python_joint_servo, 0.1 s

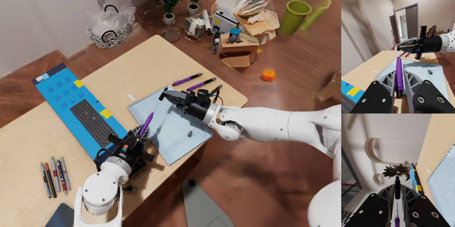R joints -64 -27 22 -79 150 1 47, 520 -274 146, 90 42 11, 13 -3 -99, 13. L joints 75 -81 -55 -89 0 14 -31, 467 -146 131, 46 -84 -27, -89 -43 -18, 14. Camera 155 2 763, 40 -34 -85, -64 -77 0
right.servo_j([-1.122, -0.469, 0.386, -1.377, 2.616, 0.025, 0.818])
right.gripper.move(0.013)
left.servo_j([1.305, -1.407, -0.966, -1.548, 0.006, 0.248, -0.546])
left.gripper.move(0.014)

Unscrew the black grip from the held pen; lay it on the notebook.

right.servo_j([-1.120, -0.466, 0.387, -1.376, 2.617, 0.032, 0.818])
right.gripper.move(0.000)
left.gripper.move(0.000)
